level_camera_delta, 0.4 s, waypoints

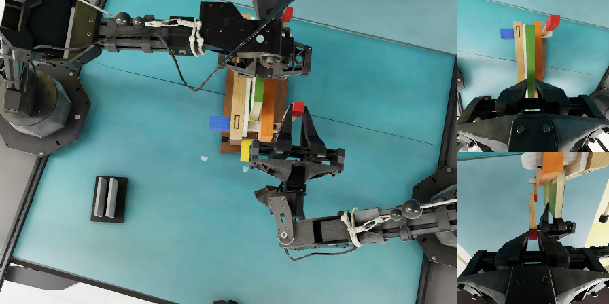R 115 717 240, 7 3 100, -99 -11 7, 18. L 57 757 342, 0 97 26, 100 1 -7, 15. Camera 979, 0 97 23, 100 0 0

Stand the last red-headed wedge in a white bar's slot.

R490509504502500502482 L500500500500500500485
